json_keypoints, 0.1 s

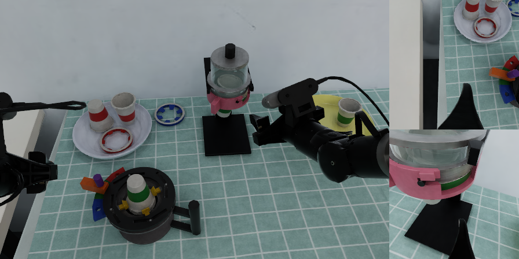R 497 -75 111, 83 38 -41, 43 -90 5, 60. L 309 321 190, 63 0 -77, 1 -100 1, 54. Camera 17 49 586, 68 4 -73, 1 -100 -4
{"right": {"points": [397.5, -120.7, 159.4, 480.0, -39.4, 108.7, 514.5, -111.2, 112.4]}, "left": {"points": [232.9, 321.0, 283.3, 309.0, 283.8, 190.7, 308.5, 357.6, 190.0]}}

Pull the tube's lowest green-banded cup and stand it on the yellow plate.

{"right": {"points": [380.0, -76.6, 134.1, 459.2, 17.7, 105.9, 500.1, -49.8, 105.5]}, "left": {"points": [232.9, 321.0, 283.3, 309.0, 283.5, 190.7, 308.5, 357.8, 189.9]}}
